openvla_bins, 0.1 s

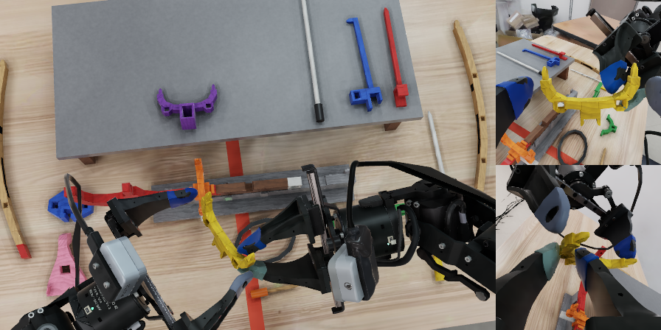R -2 98 596, -97 23 1, -22 -93 -30, 16. L -30 70 588, 83 -53 15, 55 76 -36, 98. Camera 824, 0 -26 -97

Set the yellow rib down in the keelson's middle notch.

128 128 128 128 128 128 17 123 131 134 125 119 127 255
